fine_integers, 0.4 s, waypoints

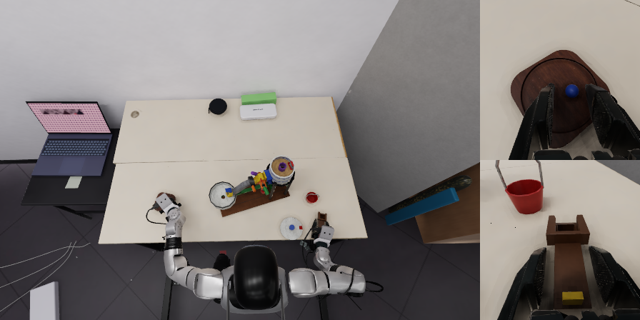R 234 -319 9, 91 -24 -34, -26 -97 -1, 46. L 344 390 27, 63 51 -59, 63 -78 0, 32. Camera 20 39 1116, 44 0 -90, -2 -100 -1
23407,-31894,916,24374,-3215,17159,4552,34372,38983,2749,-24102,-8533,-12232,3197

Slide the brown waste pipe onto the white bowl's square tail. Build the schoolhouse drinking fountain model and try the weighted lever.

23558,-31838,905,24361,-3265,17208,4508,34442,38770,2544,-24174,-8444,-12210,3152
